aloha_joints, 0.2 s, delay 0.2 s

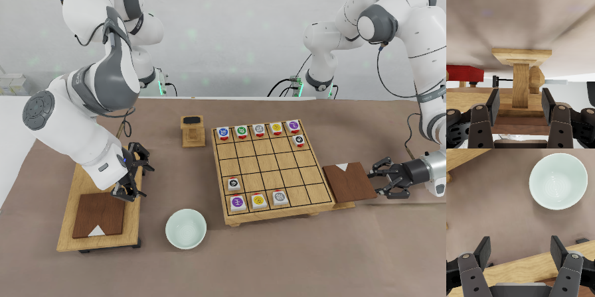R joints 3 30 2 -72 19 97 -73, 672 -247 194, -12 34 -93, 96 -20 -19, 71. L joints 0 33 24 -103 -72 85 -43, 605 425 68, 13 -92 -37, 99 15 -3, 51. Camera 1052 -54 873, -59 1 -81, 0 100 2
[-0.001, 0.577, 0.422, -1.794, -1.260, 1.489, -0.757, 0.58, 0.056, 0.520, 0.038, -1.253, 0.337, 1.687, -1.276, 0.81]

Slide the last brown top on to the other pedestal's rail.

[-0.001, 0.576, 0.422, -1.794, -1.260, 1.489, -0.757, 0.59, 0.115, 0.616, 0.002, -1.132, 0.124, 1.717, -1.443, 0.80]
